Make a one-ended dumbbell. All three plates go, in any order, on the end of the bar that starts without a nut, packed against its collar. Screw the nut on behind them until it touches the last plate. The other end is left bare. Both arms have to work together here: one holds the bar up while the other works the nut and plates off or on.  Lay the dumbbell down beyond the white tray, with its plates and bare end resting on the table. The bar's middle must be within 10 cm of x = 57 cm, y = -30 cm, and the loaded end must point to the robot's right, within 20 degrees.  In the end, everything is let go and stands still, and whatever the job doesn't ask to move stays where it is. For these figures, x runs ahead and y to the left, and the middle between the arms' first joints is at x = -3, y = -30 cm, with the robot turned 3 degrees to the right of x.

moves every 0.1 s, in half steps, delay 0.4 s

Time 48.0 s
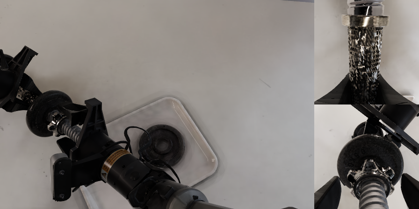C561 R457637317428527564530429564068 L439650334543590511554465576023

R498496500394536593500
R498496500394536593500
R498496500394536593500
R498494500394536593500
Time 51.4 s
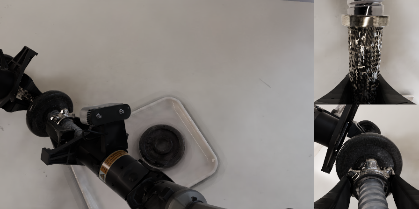C561 R457638316429528564569545557046 L439650334544589511554464576023

R498500496612460403490
R498500496612460405490
R500500496610460405490
R500500496610460405490
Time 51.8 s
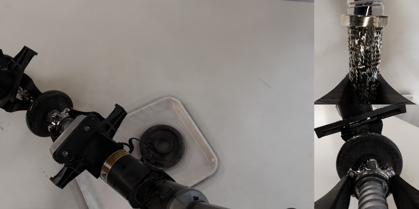C561 R458637316428527564555467576046 L439650334544589511554465576023

R500502496610460405490
R500502496612460403490
R498502496612462403490
R498502496540486465524
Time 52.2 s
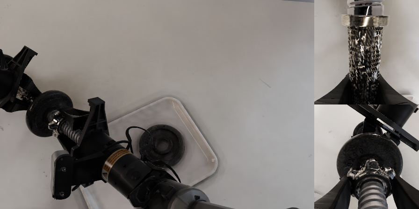C561 R458637316428527563506411545046 L439650334544589511554465577023

R498504496469510526524
R498502496416528572515
R498502496397534588500
R498504496394534593500
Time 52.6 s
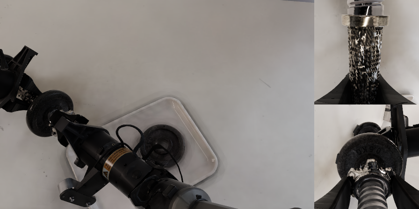C561 R458636316427528563457410490054 L439650334544589511554465576023

R498504496392536593500
R498504496392536593500
R498506496392534593500
R497506494392534593500
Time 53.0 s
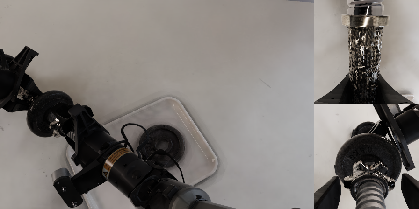C561 R458636317428527564502409541068 L440650334544589511554465576023

R497506494392534593500
R498506496394536593500
R498504496394536593500
R497504494394536593500
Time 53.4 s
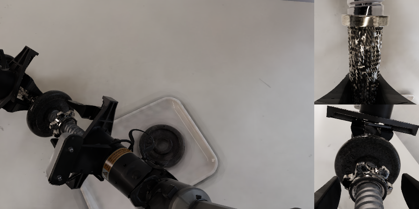C561 R458636317428527564553462576068 L440650334544589511554465576023

R498504496394536595500
R498504496394536595500
R498502496394536595500
R498504496394536593500
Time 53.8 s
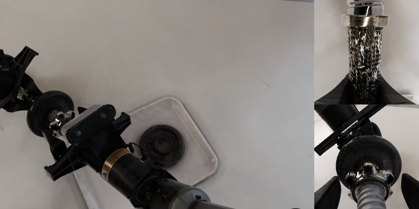C561 R458637316428528564569539561068 L440650334544589511554465576023

R498504496394536593500
R500504496463512532468
R500502496533488472468
R500502496584470428482
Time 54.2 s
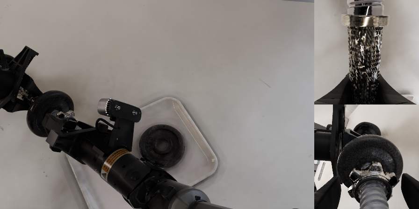C561 R458637316428529564541591505068 L440650334544589511554465576023

R500502496603464414492
R500502496608462409492
R500500496610462407492
R500502496612462407490
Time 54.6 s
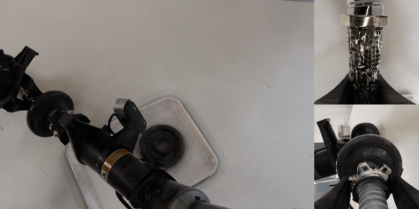C561 R458637316428529564539592503046 L440650334544589511554465576023

R500500496612460405490
R500500496612460405490
R500502496612460405490
R499502494612460405490
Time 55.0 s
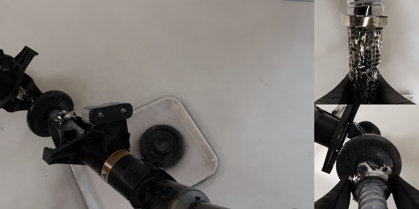C561 R458637316429528564569544558046 L440650334544589511554465577023

R499504494612460403490
R499504494612460403490
R499504494612460403490
R500504496610462405490
